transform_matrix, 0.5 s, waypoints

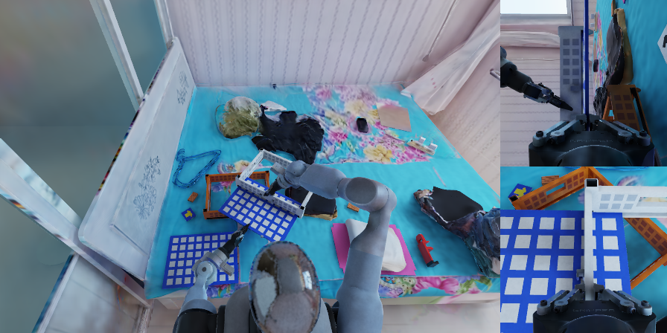R 626 -25 198, 26 40 -88, 84 -55 0, 12. L 471 65 157, 77 -64 0, 0 1 -100, 5. Camera -120 66 1236, 67 -1 -74, -2 -100 0
right matrix: 0.484 0.837 0.256 0.626 0.737 -0.548 0.395 -0.025 0.471 -0.003 -0.882 0.198; gripper: 0.012
left matrix: -0.639 0.004 0.770 0.471 -0.769 0.012 -0.639 0.065 -0.012 -1.000 -0.005 0.157; gripper: 0.005

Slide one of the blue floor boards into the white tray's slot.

right matrix: 0.483 0.837 0.256 0.626 0.738 -0.547 0.395 -0.024 0.471 -0.002 -0.882 0.198; gripper: 0.000
left matrix: -0.637 0.004 0.771 0.543 -0.771 0.007 -0.637 0.018 -0.008 -1.000 -0.002 0.157; gripper: 0.000
